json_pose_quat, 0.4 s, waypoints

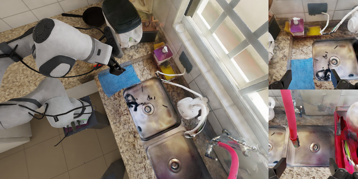R 355 -330 394, 49 2 -87, 1 -100 -2, 88. L 357 320 406, 52 0 -85, -3 -100 -1, 80. Camera 296 9 978, 11 27 -95, 92 -39 0
{"right": {"position": [0.355, -0.330, 0.394], "rotation": [0.011, -0.967, -0.001, -0.255], "gripper": 0.088}, "left": {"position": [0.357, 0.320, 0.406], "rotation": [0.002, -0.963, 0.018, -0.270], "gripper": 0.080}}

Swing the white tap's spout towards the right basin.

{"left": {"position": [0.376, 0.253, 0.402], "rotation": [-0.026, -0.953, 0.083, -0.289], "gripper": 0.069}}
